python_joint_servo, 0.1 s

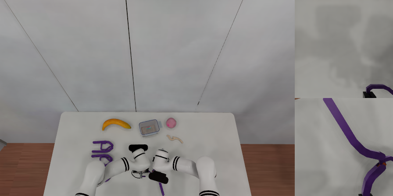R joints 70 98 -157 -69 -115 -63 88, 374 -114 61, 20 -6 -98, 28 96 0, 11. L joints -83 -116 145 46 104 71 -245, 313 1 62, 0 1 -100, 0 -100 -1, 5. Camera 67 -22 1351, 50 -1 -87, -1 -100 1
right.servo_j([1.229, 1.705, -2.736, -1.206, -2.008, -1.100, 1.537])
right.gripper.move(0.011)
left.servo_j([-1.440, -2.020, 2.531, 0.809, 1.810, 1.239, -4.272])
left.gripper.move(0.005)

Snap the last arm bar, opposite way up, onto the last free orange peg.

right.servo_j([1.229, 1.702, -2.738, -1.207, -1.998, -1.091, 1.534])
right.gripper.move(0.000)
left.servo_j([-1.441, -2.020, 2.528, 0.803, 1.808, 1.236, -4.268])
left.gripper.move(0.000)
